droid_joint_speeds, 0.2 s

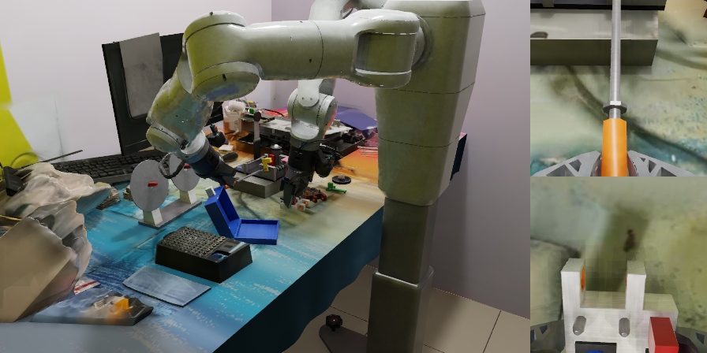R joints -157 104 133 -111 15 14 34, 264 67 24, 17 2 -98, -12 99 0, 52. L joints -6 -30 37 -90 -50 -4 -49, 394 168 68, -1 -66 -75, -100 2 0, 12. Camera -335 999 522, 55 -75 -36, -81 -59 -1

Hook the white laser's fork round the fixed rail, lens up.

[0.32, -0.29, 0.32, -0.24, 0.05, -0.12, 0.29, 0.86, 0.00, 0.00, 0.00, 0.00, 0.00, 0.00, 0.00, 1.00]
